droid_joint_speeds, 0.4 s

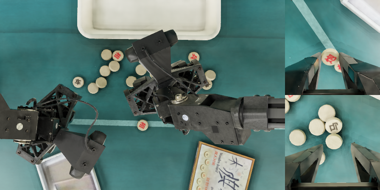R joints 0 23 15 -30 46 85, 75 -24 36, 38 17 -91, 42 -91 0, 36. L joints -5 2 44 0 41 26, -25 178 31, 0 -5 -100, -86 51 -2, 21. Camera -10 2 863, 5 1 -100, 2 -100 -1

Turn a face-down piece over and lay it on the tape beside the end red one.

[-0.01, 0.00, 0.00, 0.00, 0.00, -0.01, 0.40, 0.01, 0.09, 0.00, -0.02, -0.05, 0.03, 0.83]
